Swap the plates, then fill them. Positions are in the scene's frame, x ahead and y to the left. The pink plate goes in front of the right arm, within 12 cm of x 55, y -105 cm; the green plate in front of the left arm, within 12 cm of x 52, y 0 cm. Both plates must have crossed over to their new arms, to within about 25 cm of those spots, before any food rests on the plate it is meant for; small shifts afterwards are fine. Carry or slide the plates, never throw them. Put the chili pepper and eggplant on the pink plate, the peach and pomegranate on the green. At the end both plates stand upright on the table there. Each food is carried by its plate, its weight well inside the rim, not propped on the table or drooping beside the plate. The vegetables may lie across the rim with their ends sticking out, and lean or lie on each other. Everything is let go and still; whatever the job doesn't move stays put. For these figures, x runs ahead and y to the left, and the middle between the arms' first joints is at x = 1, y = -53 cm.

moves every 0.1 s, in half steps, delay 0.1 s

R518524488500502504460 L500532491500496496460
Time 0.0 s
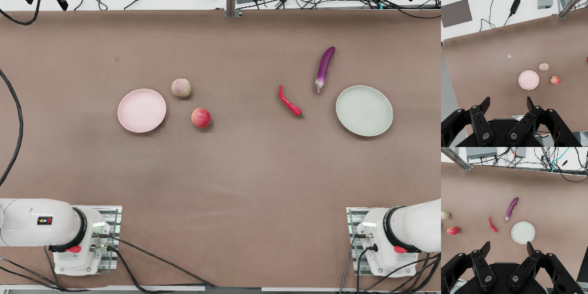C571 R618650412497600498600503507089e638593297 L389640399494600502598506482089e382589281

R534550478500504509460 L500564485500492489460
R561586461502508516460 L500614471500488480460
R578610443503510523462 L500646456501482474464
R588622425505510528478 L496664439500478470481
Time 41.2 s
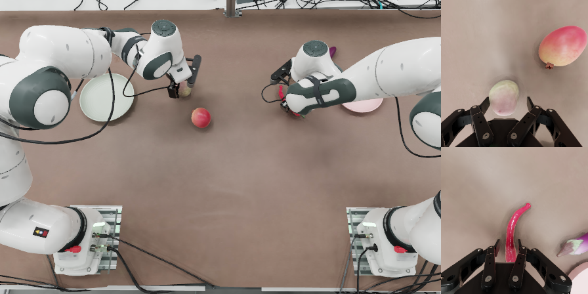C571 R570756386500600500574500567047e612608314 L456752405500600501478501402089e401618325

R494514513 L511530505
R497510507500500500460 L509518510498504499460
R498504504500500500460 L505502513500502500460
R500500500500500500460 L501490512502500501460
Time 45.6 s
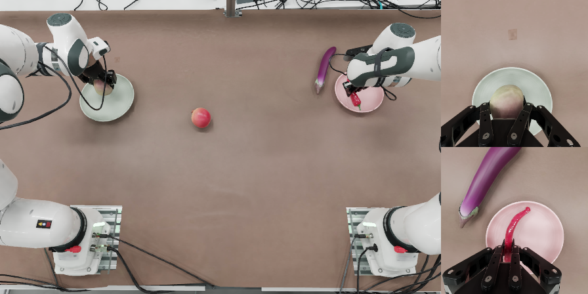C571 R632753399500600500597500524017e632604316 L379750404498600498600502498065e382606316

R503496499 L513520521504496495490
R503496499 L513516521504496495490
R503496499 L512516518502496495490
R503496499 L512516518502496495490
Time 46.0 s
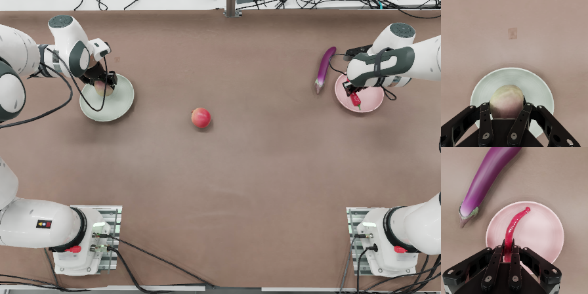C571 R632753399500600500597500524017e632604316 L379750404498600498600502498065e382607317

R501496498 L510516517
R501496498 L507514514
R499498497 L504510511
R499498497 L499504506
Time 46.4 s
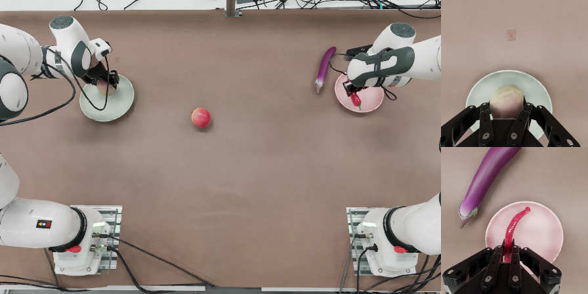C571 R632753400500600501597500523017e632604316 L381753406500600499600500500065e383608319

R499498497
R501498498 L497496501
R501498498 L499494497
R501498498 L500496496
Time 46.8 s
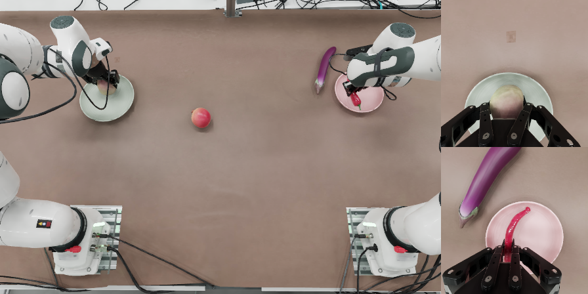C571 R632753400500600501597500524017e632604316 L381753407500600500600500500065e382609320

R499498497 L501496494
R499498497 L501496494
R499498497 L501496494
R499498497 L501496494
R499498497 L500496496
R499498497 L500496496
R499498497 L500496496
R499498497 L500496496
R499498497 L500496496
L500496496
R500498496 L500496496
R500500496 L500496496
R500500496 L500496496
L500496496
hold
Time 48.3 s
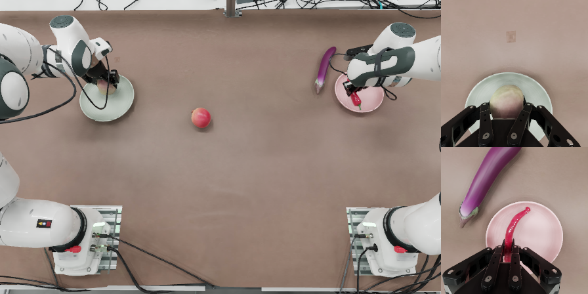C571 R632753399500600501597500523017e632604316 L381752407500600499600500500065e382608319

hold
hold
hold
hold
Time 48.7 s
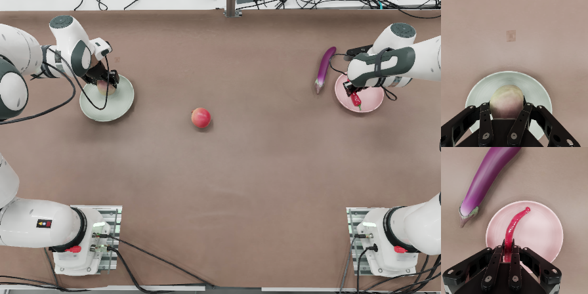C571 R632752399500600501597500523017e632604316 L381752406500600499600500500065e382608319

hold
hold
R500500500500500500517 L499500502502500501524
R500500500500500500517 L499500502502500501524
R500498500500500500517 L499500502502500501524
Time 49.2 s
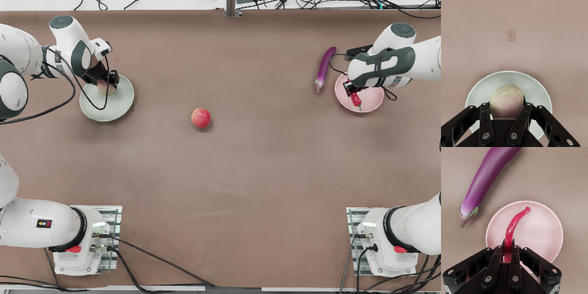C571 R632752399500600501597500523025e632604316 L381752406500600499600500500072e382608319

R500498500500500500509 L499498502502500501517
R500470500 L499470502
R500444500 L499442502
R486424522498504499530 L518404495
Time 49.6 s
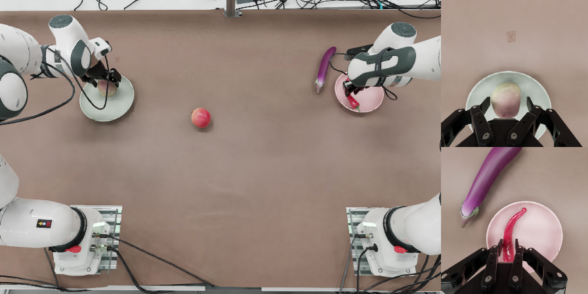C571 R632751399499600501597500523034e632603315 L381751407500600500600500500088e382607318

R473412545499508497530 L534378482
R461430573500528496529 L577384464497510501500
R455456592500544496515 L612402449497516501500
R455486602499554493500 L641438438498526504500
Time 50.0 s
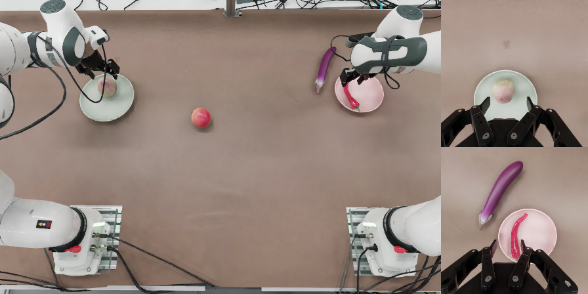C571 R625737405497600501599503512064e632601311 L389733405502600500600498495088e384600308

R455508611499558493500 L650466433498530505500
R454528618497562492500 L650488433499534506500
R452540623496562494500 L646500438499534506500
R448554622498552495500 L643502443499536506500
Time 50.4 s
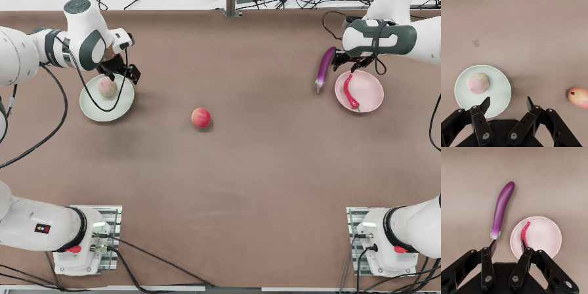C571 R616734417498600501598502481064e627605316 L415728394503600499597497476088e388596300

R448564622498540495500 L642502447501536507500
R465574594498524495500 L645500450502536505500
R481578568499514497500 L645500450502536505500
R496564544499508497500 L646500453502536505500
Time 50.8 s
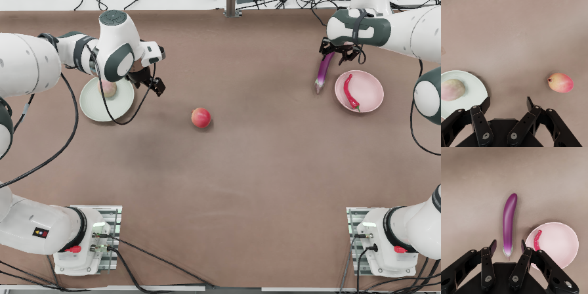C571 R609740429499600500594501467064e622614325 L438729384502600498590497456088e393595298

R502546529 L647500456502536505500
R504528526 L650506462503536503500
R505520524 L655514466502536505500
R506518522 L650534472500526504500
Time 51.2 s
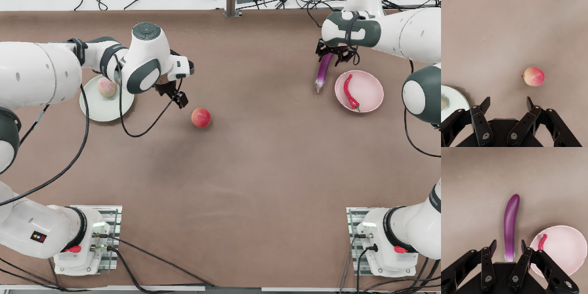C571 R609743431500600500594500466064e621618328 L460727374502600500578498437088e399596297

R505520518 L646554477500516504500
R503520512 L605570496498506504500
R501514507 L568580510
R500506504 L537564525
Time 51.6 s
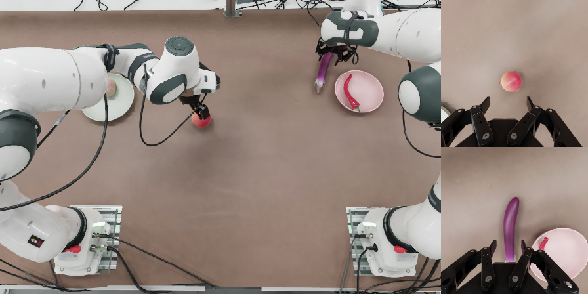C571 R610746433500600500593500465064e620620330 L477733367501600499572499431088e404599299

L519546530
R501494498 L515526531503496503500
R502494496 L513514530503496503500
R501496494 L511512529503494503500
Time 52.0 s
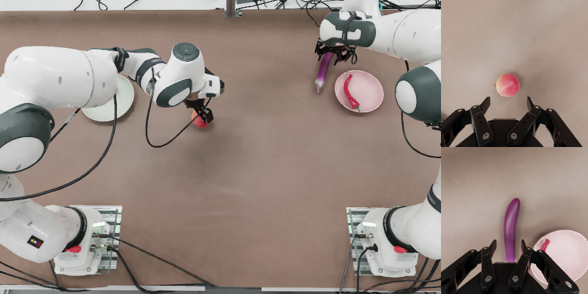C571 R610747434500600500593500464064e620621330 L478737368501600498572498430088e407602303

R501496494 L510514526503494503500
R501496494 L508516521
R501496494 L508516512
R501496494 L507510505
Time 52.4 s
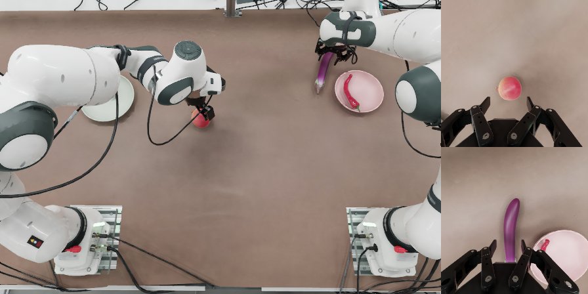C571 R610747434500600500593500464064e620621330 L479737370501600500573499432088e407603304

R499496493 L502504501
R499496493
R499496493 L499494497
R498496495 L497492497
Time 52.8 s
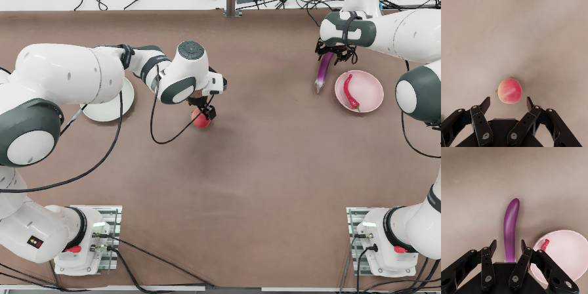C571 R610746434500600500593500464064e620621330 L480739371500600499574500432088e408605306

R498498495 L497494497
R500500496 L495494496
R500500496 L495494498
L495494498
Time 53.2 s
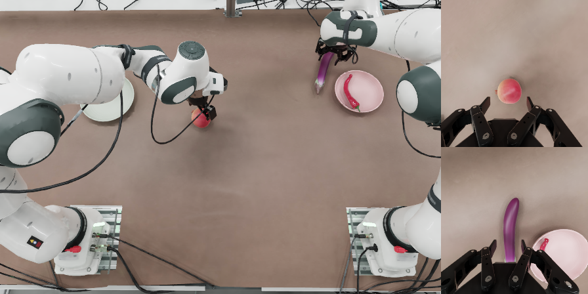C571 R610746433500600500593500464064e620621330 L480739371500600499573500432088e409605306

L495494496
L495494496
L495494496
L495496496
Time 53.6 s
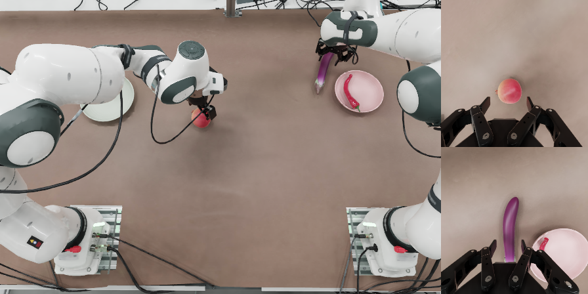C571 R610746433500600500593500464064e620620330 L480739371500600499573500432088e408604306

L495498496
L496500494
L498502495
hold
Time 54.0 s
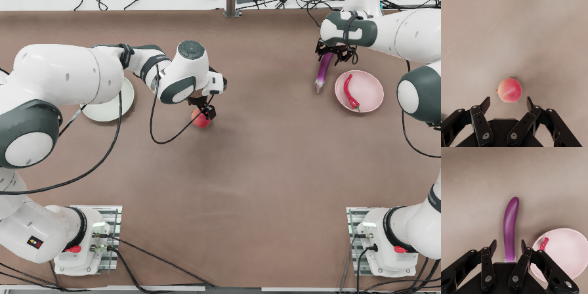C571 R610746433500600500593500464064e620620330 L479738371499600499573500432088e408604305

hold
hold
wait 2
R499522506 L502504501501522498500
R500544511 L502508501501544498500
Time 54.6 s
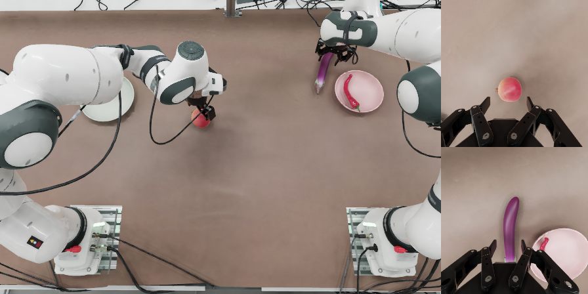C571 R610746433500600500593500464064e620621330 L479738371499600500573500431088e408604305

R500558511 L503512499501564498500
R501570512 L503516499498572499500
R501568512 L505518498496570498500
R501560513 L504522500497566497500
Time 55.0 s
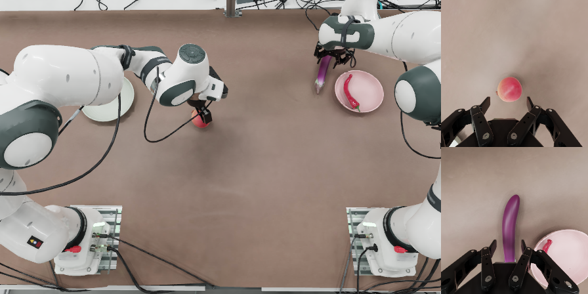C571 R610752432500600500593500464064e620623331 L479739370498600501548502412088e408604305

R500542515 L505542502497546497500
R497526516 L507564505497528497500
R497516516 L509580504495514496500
R496514518 L511592505495510496500
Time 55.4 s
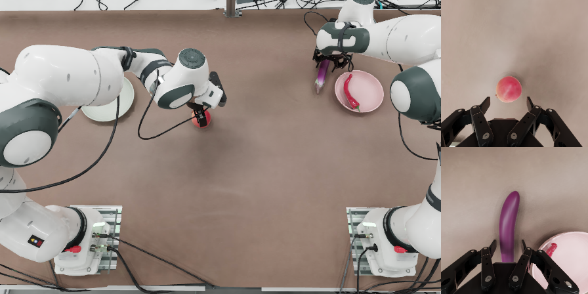C571 R610756432501600500593499464064e620625333 L478742369498600502533502406088e408605307

R496514518 L511584509495508496500
R496514518 L510574513495506496500
R497514516 L509552515
R499512513 L512536512
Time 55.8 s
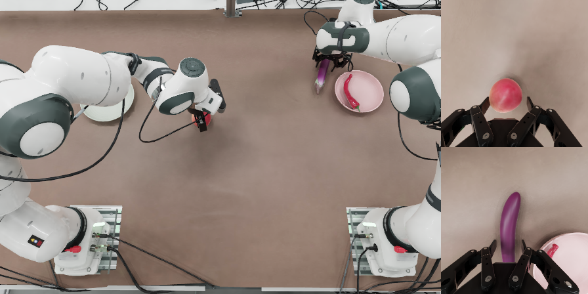C571 R610756433500600500593500464064e620626333 L477752369499600501531501405089e410609311

R500510509 L514524513
R500504504 L514518517
L514516517
R499496497 L514516517
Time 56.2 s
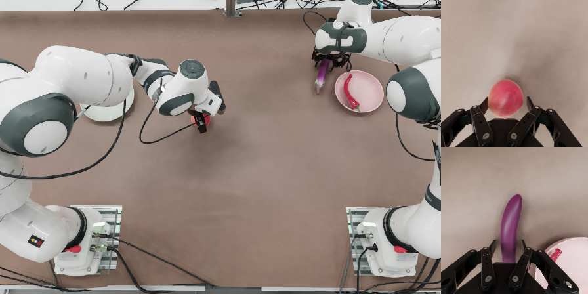C571 R610758434500600500593500465064e619628334 L478753369499600500531501405089e410610312

R500494496500500500460 L511516514498502499460
R500496496500500500460 L509516510498502499460
R500496496500500500460 L505512504498502499460
R500496496500500500460 L502506501498502499460
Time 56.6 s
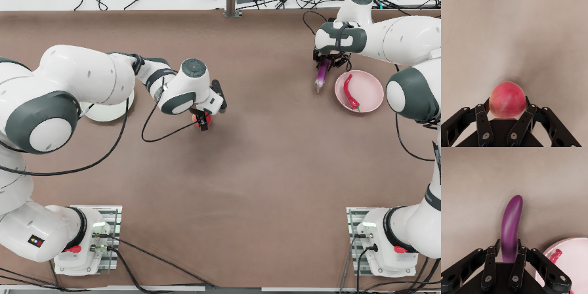C571 R610758435500600500594500465035e619628334 L479754370499600500529500404078e411611313

R501496494500500500465 L502506501498500499460
R501496494500500500466 L502506501498500499460
R501496494500500500466 L502506501
R501496494 L502506501
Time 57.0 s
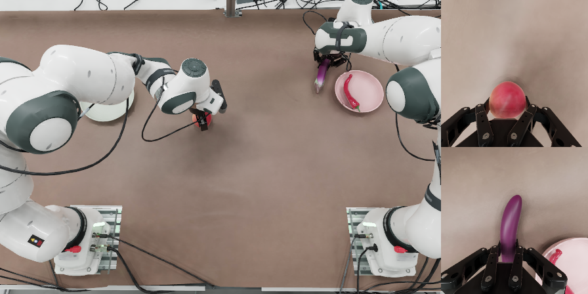C571 R610758434500600500593500465034e619627334 L479755370499600500529500404078e411611314

R501496494 L502506501
R501496494 L503506499
R501496494 L503506499
R500470496 L500476500
R501442498 L500446500
R515404487 L466414502
R531378470 L428388501497496501490
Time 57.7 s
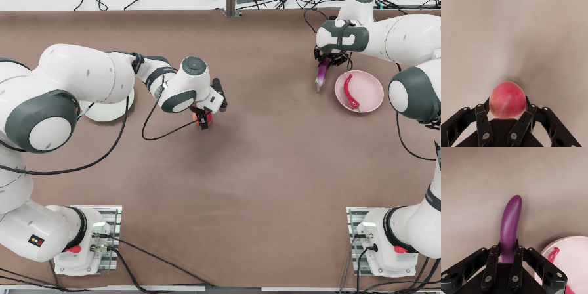C571 R609753435499600502593502464034e621623332 L480752372500600500528500404078e409610313

R570384437495486496490 L383390498497474501490
R601400411495472496490 L348404492499454502490
R625436391496460494490 L329432481499440502490
R636466381496454494490 L323454474499432502490
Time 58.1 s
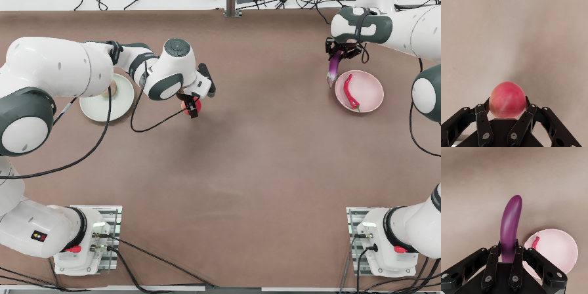C571 R619737427497600501597503474034e626612323 L463741378500600500542500409078e401603308

R640492382499450493490 L327468476500426500490
R637506388499448493490 L332474480501424498490
R619530404501462492490 L337476483501424498490
R602548423501476494490 L338476485503424499490
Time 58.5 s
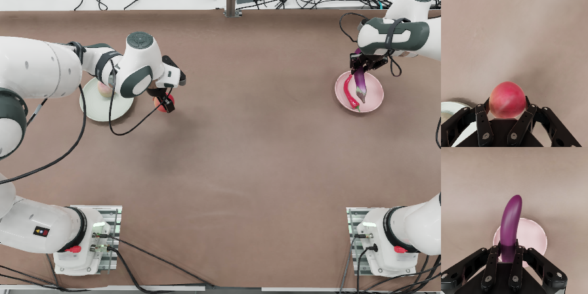C571 R638738410497600500600503498034e633603315 L438740380499600498570499429078e394598303

R567552453501488494490 L343476485503422499490
R539552480501492494490 L346474487503422499490
R516538503502496495490 L349476486503422497490
R508534517 L350478488503422497490
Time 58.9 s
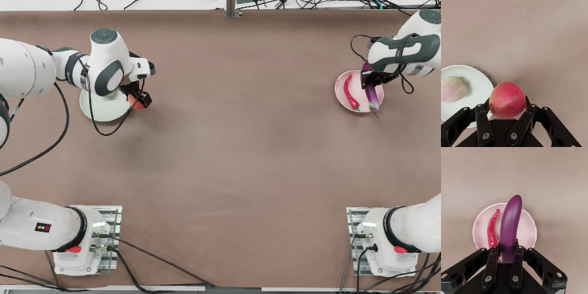C571 R646744402498600500600502503034e636601313 L416740382499600498589500454078e388596300

R506526520 L353486487503422497490
R508520521 L356494489503424497490
R511514520 L374518488503444497490
R510510522 L389540488503464497490
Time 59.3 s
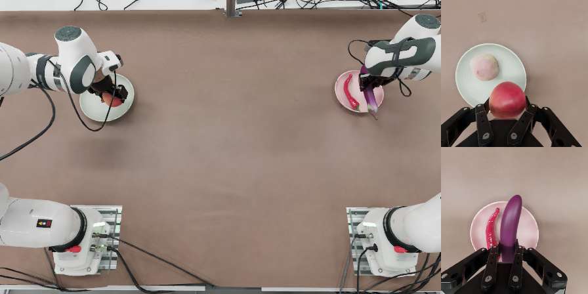C571 R645747401499600500600501504034e636602315 L389741385499600499599501489078e383596301

R510508522 L437552485502478496490
R509508519 L474560484502486496490
R507508518 L499552487500492496490
R505506513 L509538489500494496490
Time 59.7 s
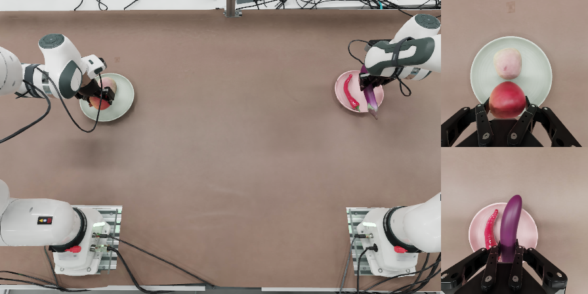C571 R646748403499600501600501503034e636603316 L380750384499600499600501496078e380598305

R503504508 L509518491502494496490
L510502493502494496490
L509492495502494496490
R502496496 L509490495502494496490
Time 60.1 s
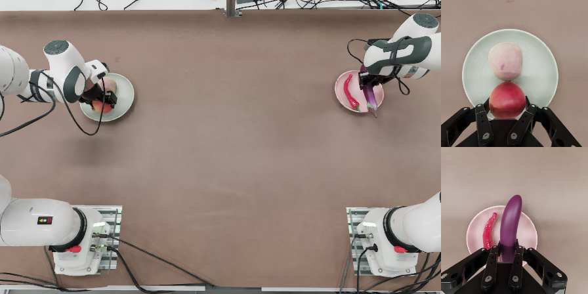C571 R646749405500600501600500504034e636604317 L380753384499600499600501496078e380600308

R502496496 L509490495502494496490
R502496496 L509490495502494496490
R500496496 L507490494
R500496496 L505490493
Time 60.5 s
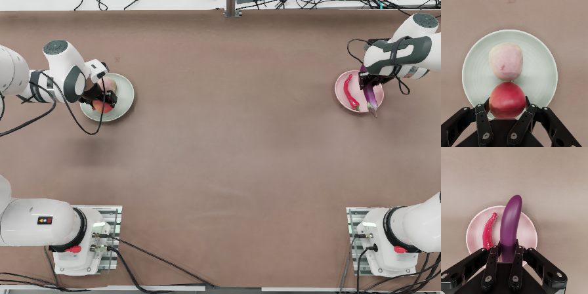C571 R647749405500600501600500504034e636604317 L380753384500600499600500499078e380600308

R500496496 L503492493
R500496496 L501492492
R500496496 L499492493
R500496496 L497492492
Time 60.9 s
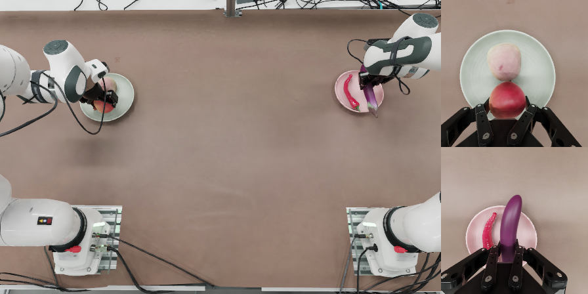C571 R647749405500600501600500504034e636604317 L381753384501600499600499499078e380599308

R498496495 L495492491
R497496497 L496494494
R497496497 L498496495
R497496497
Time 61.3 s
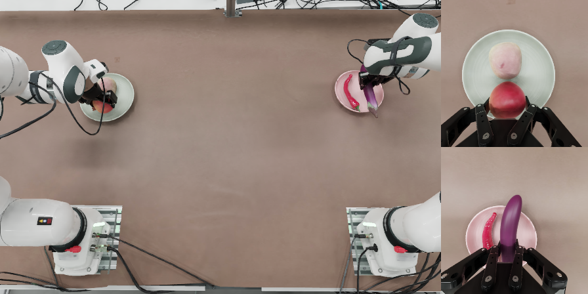C571 R647749405500600501600500504034e636604317 L381752383500600500600500499078e380599307

R498496495
R498496495
R498498495
R500498496
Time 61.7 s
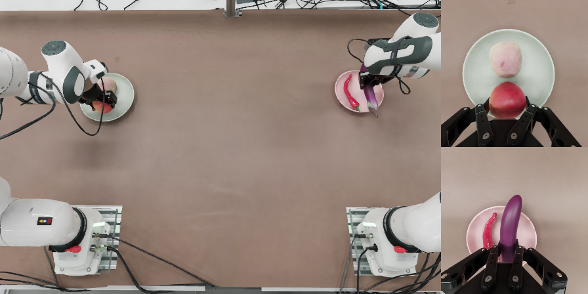C571 R647748404500600501600500504034e636604317 L381751383500600500600500499078e380598306

hold
hold
hold
hold
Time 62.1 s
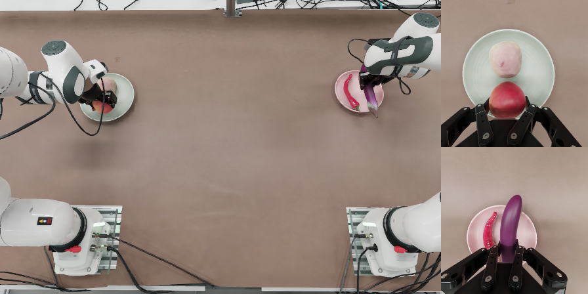C571 R646748404500600501600500504034e636604317 L381751383500600500600500499078e380598306

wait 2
R500500500500500500516 L499502502500500500514
R500500500500500500516 L499502502500500500511
R500500500500500500516 L501500503500500500511
R500498500500500500510 L501500503500500500506
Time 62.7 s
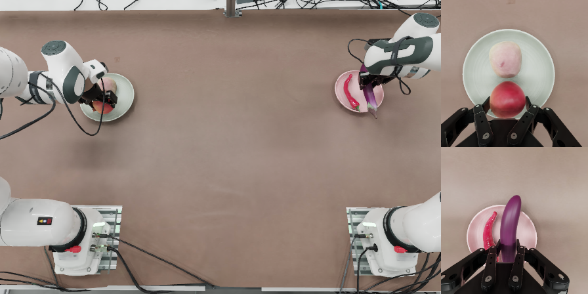C571 R646748404500600501600500504045e636603316 L381751383500600500600500499086e380598306

R500470500 L501472503
R500442500 L501442503
R500408500 L499408502
R502386501 L501380498
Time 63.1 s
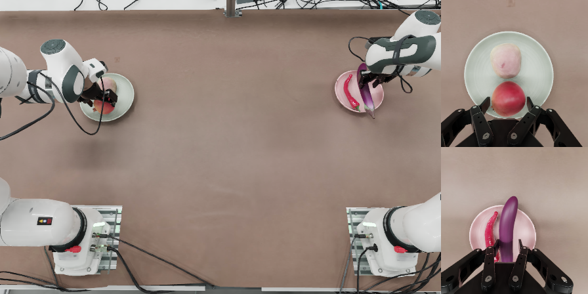C571 R646743404500600500600500504050e637601313 L381748384500600500600500499089e380597302

R502376501 L500364496
R502374501 L501360494
R499398502 L500382491
R498420505 L500406491
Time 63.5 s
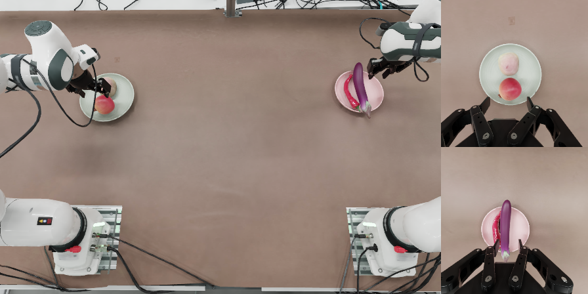C571 R647726403500600500600500504050e639596304 L381731384500600500600500499089e380592292

R499456508 L500444491
R498484510 L501472494
R499500513 L500492496
R499506513 L500498496
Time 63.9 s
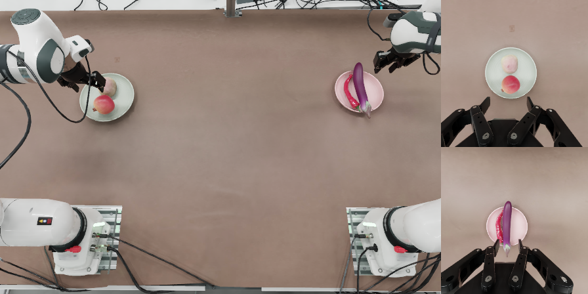C571 R647717402499600501600501504050e641593298 L381722384500600501600500499089e381590285

R499506513
R499506513
R501506513
R501506513
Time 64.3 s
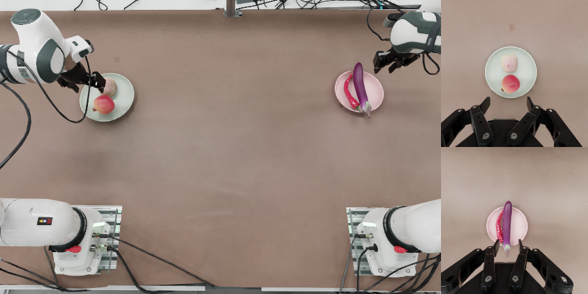C571 R646717403499600501600501504050e641593298 L381722383500600500600500499089e381590285

R501506512 L499496502
R502506510 L498496504
R501506507 L498498504
R501502503
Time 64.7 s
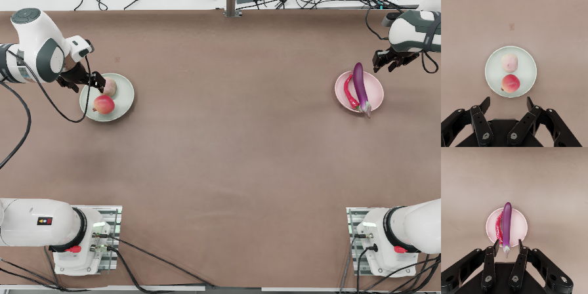C571 R646718404500600501600500504050e640593299 L381722383500600500600500499089e380590285

R498500499
hold
R497498497
R497498497
R497498497
R497498497
R497498497
R497498497
R497498497
R497498497
R497498497
R497498497
R497498497
R497498497
R497498497
R497498497
R497498497
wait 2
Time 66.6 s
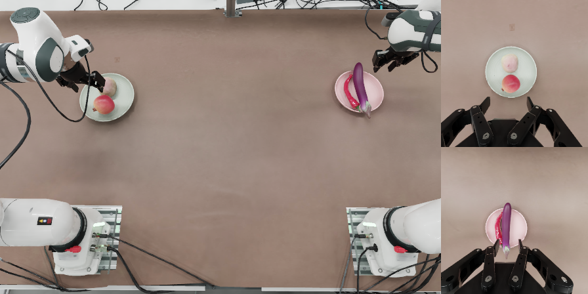C571 R647718404500600500600500504050e640594300 L381722383500600500600500499089e380590285

hold
hold
hold
hold
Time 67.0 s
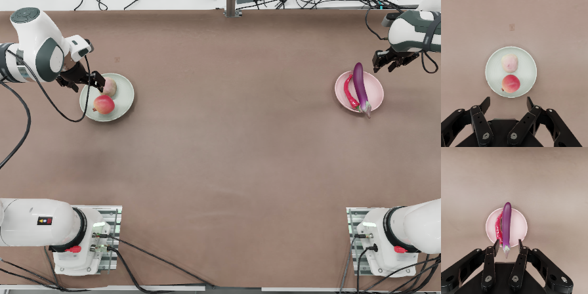C571 R647718404500600500600500504050e640594299 L381722383500600500600500499089e380590285

done
